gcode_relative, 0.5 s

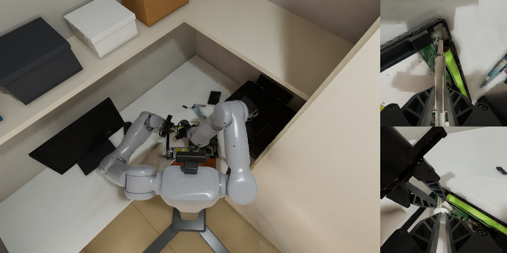R 407 85 116, 49 50 -71, 64 -76 -9, 4. L 429 113 77, 19 -49 -85, 89 -29 36, 13. Camera -196 -3 1317, 47 2 -88, 4 -100 0

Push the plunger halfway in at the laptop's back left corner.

T1 G91 G1 X-0.6 Y-0.7 Z0.9 A0.0 B0.0 C0.0 S2.6
T2 G91 G1 X-0.1 Y-0.1 Z0.2 A0.0 B0.0 C0.0 S0.0
